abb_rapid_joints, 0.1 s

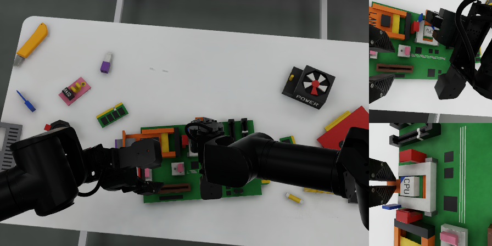R joints -68 -13 112 -78 63 -1 53, 487 29 47, 52 8 -85, -17 99 -1, 6. L joints -33 64 -59 -131 34 55 -24, 323 126 140, 13 -48 -87, -97 -25 0, 36. Camera 128 38 1158, 31 3 -95, 10 -99 0
T_ROB_R: MoveAbsJ [-67.6,-13.5,111.7,-77.8,62.6,-0.6,52.7], vmax, fine, tool0;
T_ROB_R: g_MoveTo 6.4;
T_ROB_L: MoveAbsJ [-32.6,64.1,-58.6,-131.5,34.0,54.9,-24.0], vmax, fine, tool0;
T_ROB_L: g_MoveTo 36.2;

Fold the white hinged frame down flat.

T_ROB_R: MoveAbsJ [-66.4,-13.0,110.2,-76.0,63.2,-2.6,52.2], vmax, fine, tool0;
T_ROB_R: g_MoveTo 5.5;
T_ROB_L: g_MoveTo 36.6;
